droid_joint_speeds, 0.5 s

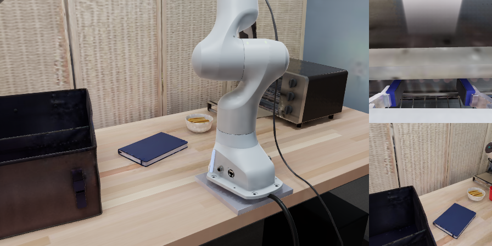R joints -29 30 -15 -117 -100 144 7, 427 -497 154, -3 -84 -53, -100 3 -1, 76. Camera -722 610 549, 80 -48 -36, -52 -86 0

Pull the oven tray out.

[-0.03, 0.11, -0.01, 0.09, -0.05, 0.03, 0.05, 0.07]
